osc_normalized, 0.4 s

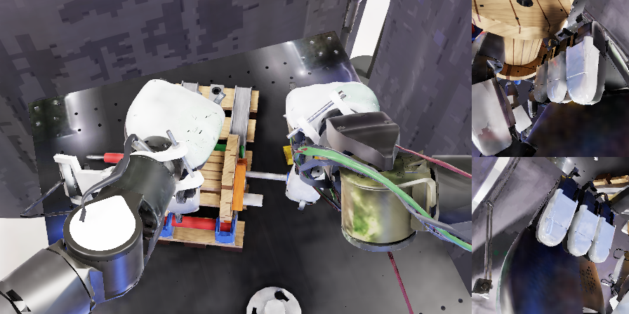R 441 -85 109, 10 48 -87, -92 38 11, 23, tips 33 94 71, 33 46 76, 25 75 6, 39 75 -6, 52 74 -22. L 489 38 116, 6 -29 -96, 91 -39 17, 45, tips 22 -103 71, 21 -32 73, 23 -72 9, 39 -70 -3, 56 -67 -12. Camera 171 74 698, 47 -14 -87, -29 -96 0

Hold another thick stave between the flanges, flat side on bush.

[-0.002, 0.004, 0.000, 0.007, 0.000, -0.002, 0.35, 0.000, 0.000, 0.000, 0.000, 0.000, 0.000, 0.000, 0.000, 0.000, 0.000, 0.000, 0.000, 0.000, 0.000, 0.000, 0.000, 0.000, 0.000, 0.000, 0.000, 0.000, 1.00, 0.000, 0.000, 0.000, 0.000, 0.000, 0.000, 0.000, 0.000, 0.000, 0.000, 0.000, 0.000, 0.000, 0.000, 0.000]
